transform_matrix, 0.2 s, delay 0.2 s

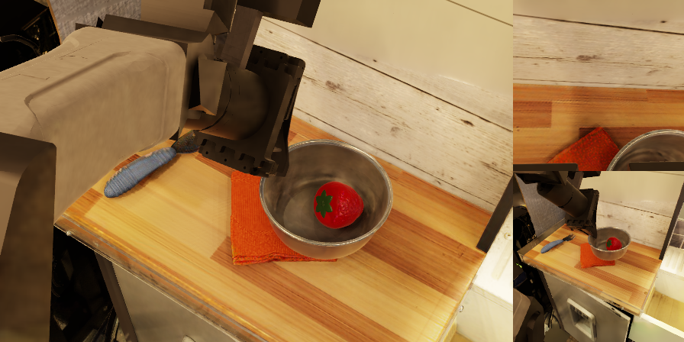R 313 44 71, 64 -19 -74, -2 -97 23, 3. Camera -26 -159 605, 49 33 -81, 55 -83 0
matrix: 0.768 -0.024 0.641 0.313 0.132 -0.972 -0.194 0.044 0.627 0.233 -0.743 0.071; gripper: 0.003

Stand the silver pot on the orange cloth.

matrix: 0.741 0.002 0.672 0.317 0.162 -0.971 -0.175 0.086 0.652 0.238 -0.720 0.054; gripper: 0.000
